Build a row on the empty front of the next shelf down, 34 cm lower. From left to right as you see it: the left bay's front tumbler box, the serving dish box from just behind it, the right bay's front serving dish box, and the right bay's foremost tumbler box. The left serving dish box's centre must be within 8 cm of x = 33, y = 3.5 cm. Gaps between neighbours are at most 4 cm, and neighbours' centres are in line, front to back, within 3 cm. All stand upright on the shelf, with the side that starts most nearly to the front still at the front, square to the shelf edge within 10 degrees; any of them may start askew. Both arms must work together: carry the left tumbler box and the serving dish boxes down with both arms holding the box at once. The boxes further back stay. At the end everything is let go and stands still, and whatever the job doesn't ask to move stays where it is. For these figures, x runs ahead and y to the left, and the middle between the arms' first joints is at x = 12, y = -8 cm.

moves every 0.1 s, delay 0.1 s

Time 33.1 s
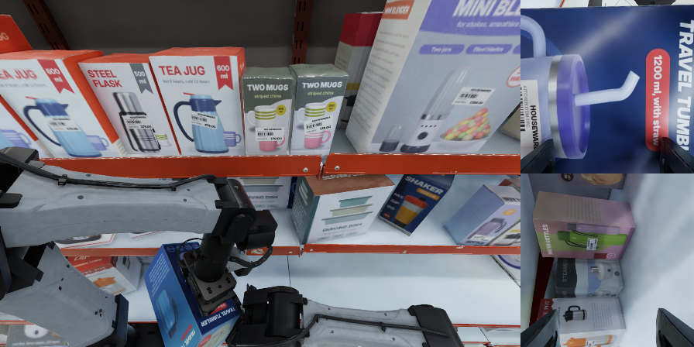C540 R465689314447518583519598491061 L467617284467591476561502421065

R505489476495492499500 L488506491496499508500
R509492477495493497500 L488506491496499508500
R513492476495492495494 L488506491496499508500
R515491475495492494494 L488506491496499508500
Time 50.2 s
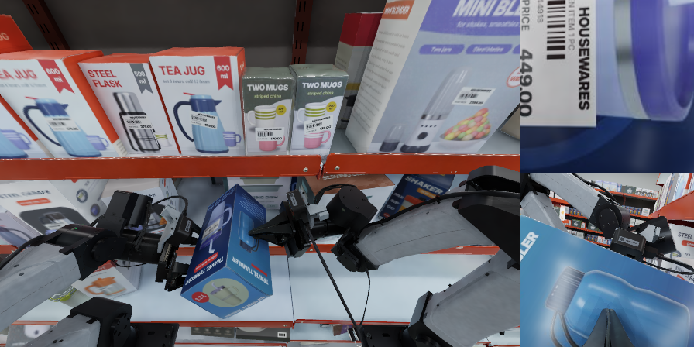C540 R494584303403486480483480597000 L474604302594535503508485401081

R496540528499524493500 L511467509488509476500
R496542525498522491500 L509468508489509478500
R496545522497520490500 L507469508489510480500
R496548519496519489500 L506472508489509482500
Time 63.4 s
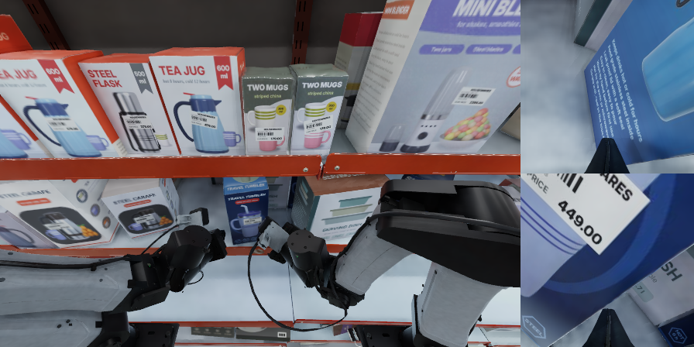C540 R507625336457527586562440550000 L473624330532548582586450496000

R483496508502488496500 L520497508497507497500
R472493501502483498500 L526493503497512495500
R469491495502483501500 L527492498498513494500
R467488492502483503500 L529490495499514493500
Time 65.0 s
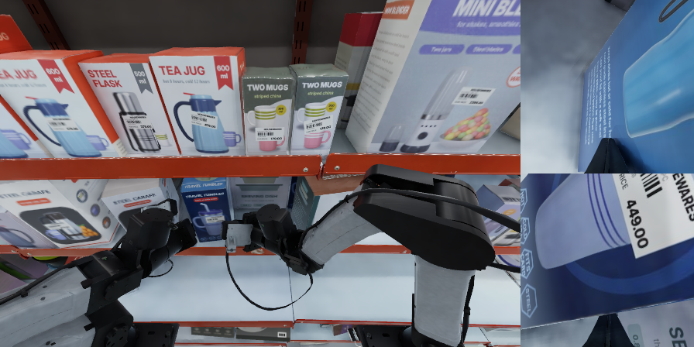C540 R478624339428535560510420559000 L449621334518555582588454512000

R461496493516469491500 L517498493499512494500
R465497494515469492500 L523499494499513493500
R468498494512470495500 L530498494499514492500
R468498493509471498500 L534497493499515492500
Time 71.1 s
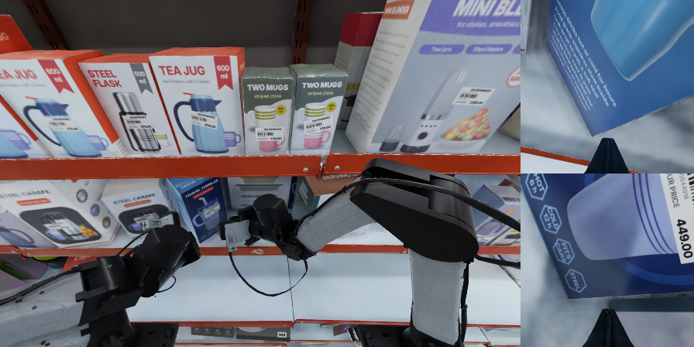C540 R477625342427540555496417555000 L451625326508559580590461520000

R533476488488523517500 L485493515507485506500
R530478492490520516500 L487494512506487505500
R523482499494516512500 L493495510504491503500
R518486504497512508500 L498496509503494501500
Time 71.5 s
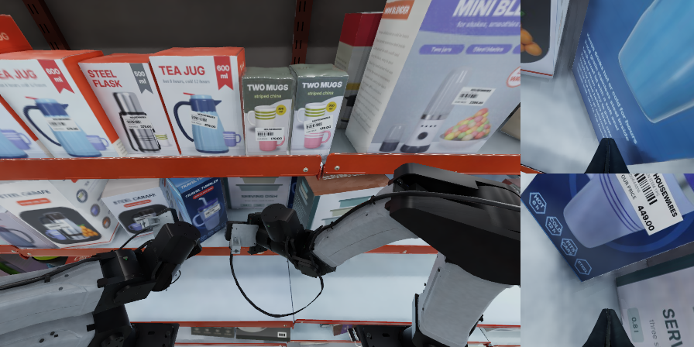C540 R484621335431539561515425564000 L447625330493555583589466530000

R514488506499509506500 L505496508502497499500
R513489505500507504500 L509497507501500497500
R513489504501507504500 L519496506501503495500
R512489504501506504500 L530494504500506493500
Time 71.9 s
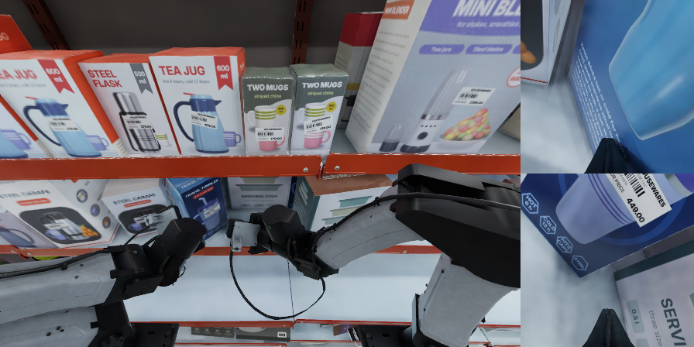C540 R485621335433538563520427565000 L448624333490554584588466532000

R512489504501506504500 L531496503500506493500
R512488504501506504500 L531496502500506493500
R512489505501506503500 L526499502499504494500
R512489504501506503500 L525500502499504495500
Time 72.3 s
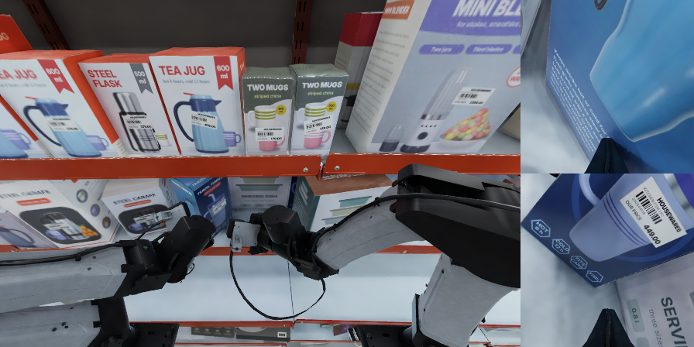C540 R485621335433538564520427565000 L456622333496554584588462528000

R512489504501505503500 L525500504499503495500
R512489504501505503500 L524499504499503496500
R511488504501505503500 L524499505500503496500
R511488504501505503500 L523500506500503496500
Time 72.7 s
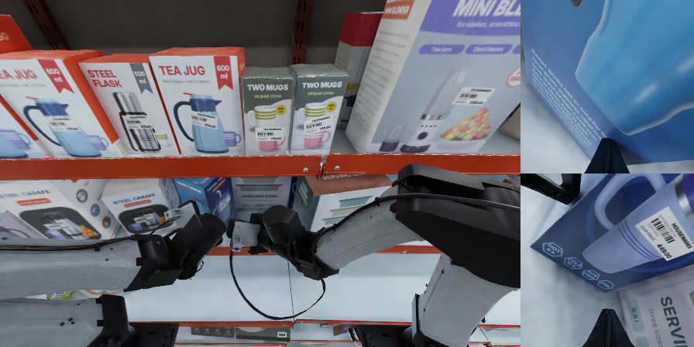C540 R485621335433538564520427565000 L462622335499555584588461527000

R511489504501505503500 L520501506500502497500
R511489504501505504500 L518501506
R511489504501505503500 L513500504
R512489504501505503500 L508499502
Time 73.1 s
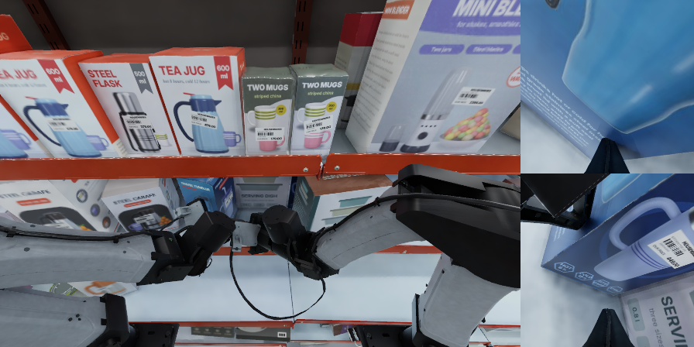C540 R485621335433538564520427565000 L467623336501555584588460526000

R511489504501505503500 L501502499499500500500
R511489504501505503500 L498504497499500502500
R511489504501505503500 L496505496499500503500
R512489504501505503500 L494506495499499503500
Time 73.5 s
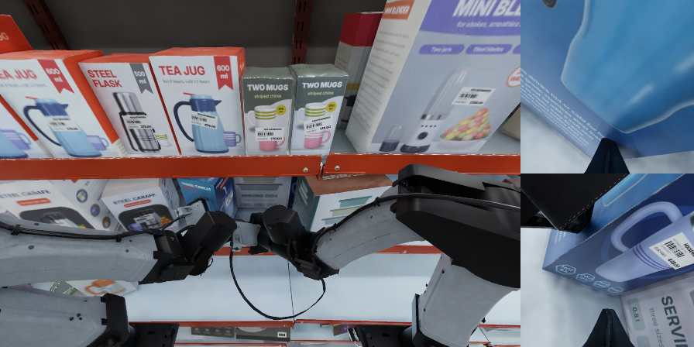C540 R485621335433538564520427565000 L467623336500555583588460526000

R511489504501505503500 L494506493499499503500
R510491504501505503500 L494505491
R509494504501505502500 L494504490
R509494504500504502500 L493503491
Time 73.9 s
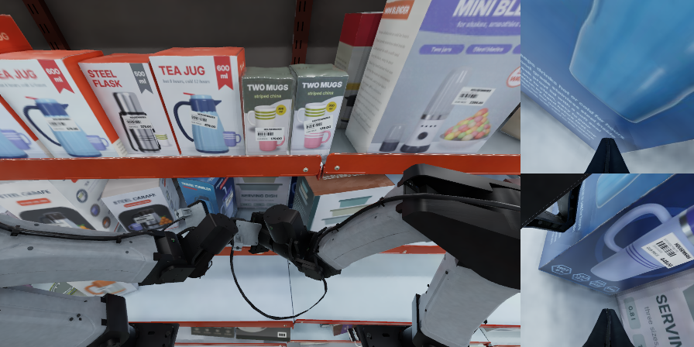C540 R485619335433537565522427564000 L466624335499556583589463526000

R508494504500504502500 L493503493
R508494504501504502500 L492505494
R508494504501504502500 L492507495
R508494504501504502500 L492507495
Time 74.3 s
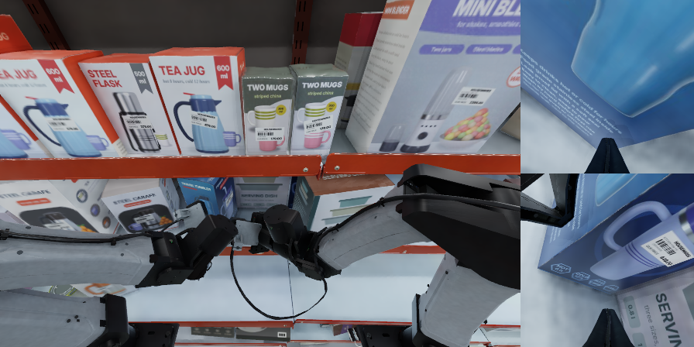C540 R486619335434537565522427564000 L466622334500556583588461526000

R508494503500504502500 L493507495499500503500
R508494503500504502500 L493507495499500503500
R508494503501503502500 L493507495
R508494503501503502500 L493507495
R508494503501503502500 L493507495
R508494503501503502500 L493507496
R508493504501503502500 L493506496
R508494504501503502500 L493506496
R508494503501503502500 L494506496
R508494503501503502500 L494507496
R508494503501503502500 L493507496
R507493504501503502500 L494507496
R507493504501503502500 L494507496
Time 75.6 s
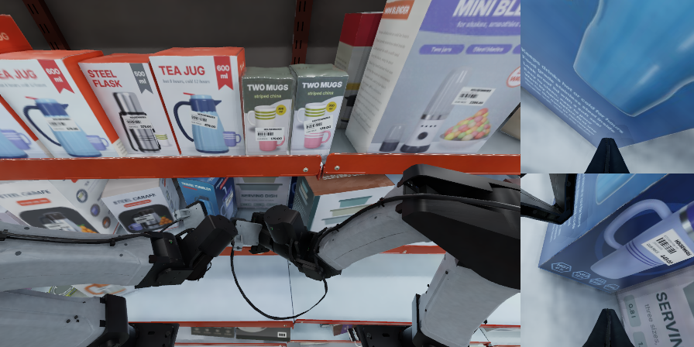C540 R486619335434537565522427564000 L466622334499556583588461526000

R506494504501503502500 L494507496
R506495504500503502500 L494507496
R507495504500503502500 L494507496
R507495504500503502500 L495506497
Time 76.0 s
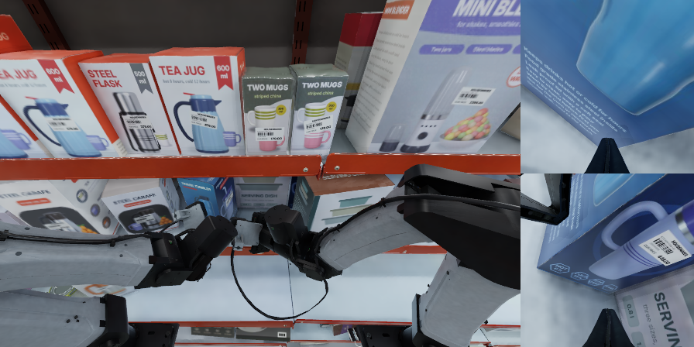C540 R486619335434537565523427564000 L466623333499556583589462527000

R506495504500503501500 L497503498
R506495503500503501500 L498501499
R506496504500503502500
R506496504500503502500
R506497504500503501500
R506496504500503501500
R507499505497504504500 L498500499500502500500
R507500506494505506500 L496499500500505501500
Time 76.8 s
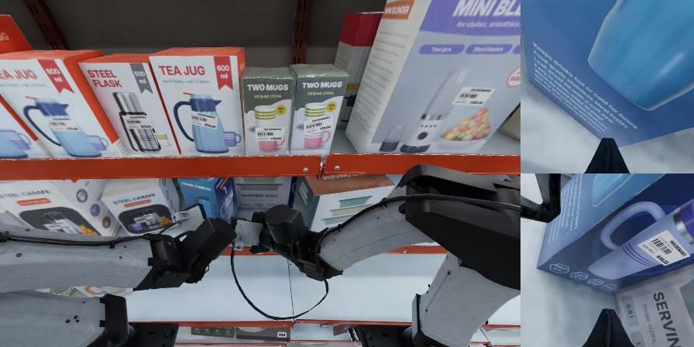C540 R486619335433536565523427564000 L465624333498556583589463527000

R507503506489506510500 L495498500500509502500
R506505507485507513500 L496498501500512503500
R505507508482508515500 L496500501500515506500
R503509506480508516500 L497501502499516508500
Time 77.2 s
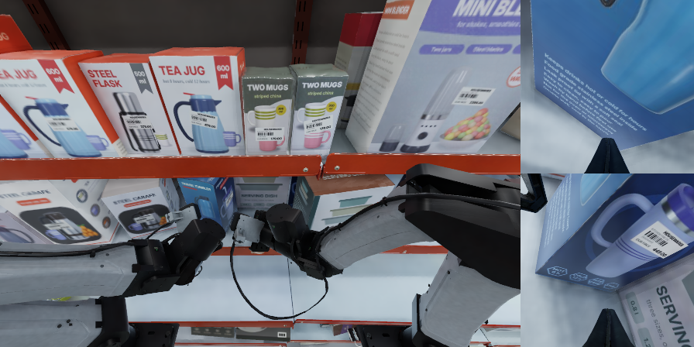C540 R487619336433536565532435569000 L462623332503554584591463521000

R501510505479508516500 L499502502499517509500
R500511505478508516500 L501502502499518509500
R499510505478509517500 L501502501500518510514
R497509505478509517500 L501502501500518510508
